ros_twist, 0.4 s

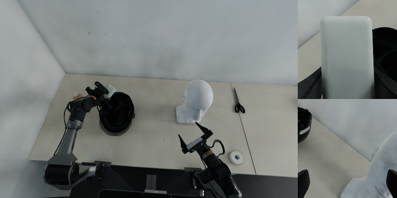R 189 -194 278, 86 46 -24, 52 -76 40, 98. L 362 261 279, 69 -16 -70, -53 -77 -35, 51. Camera -85 -1 1012, 52 2 -86, 6 -100 2

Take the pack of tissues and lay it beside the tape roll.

right_twist: {linear: {x: 0.005, y: 0.048, z: 0.038}, angular: {x: -0.30, y: 0.01, z: 0.28}}
right_gripper: {position: 0.098}
left_twist: {linear: {x: -0.031, y: -0.112, z: -0.006}, angular: {x: 0.13, y: -0.10, z: -0.48}}
left_gripper: {position: 0.011}
